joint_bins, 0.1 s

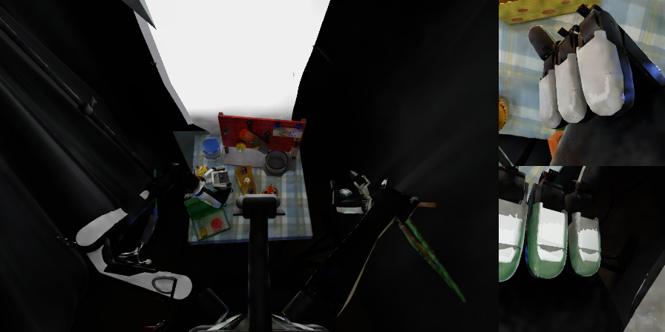R joints -104 -36 69 -35 73 -163, 410 -337 145, 93 -5 -37, 22 -72 66, 60, tips 47 121 71, 59 41 84, 27 85 -5, 45 78 -12, 57 81 -32. L joints 10 -50 57 -32 71 -112, 413 112 144, 82 -19 -54, -58 -34 -74, 53, tips 35 -113 75, 40 -37 83, 18 -76 6, 34 -76 -8, 48 -75 -21. Camera -30 3 1076, 47 2 -88, 1 -100 -1

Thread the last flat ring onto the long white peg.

128 128 128 128 128 128 168 128 128 128 128 128 128 128 128 128 128 128 128 128 128 128 138 135 122 113 120 128 158 128 128 128 128 128 128 128 128 128 128 128 128 128 128 128
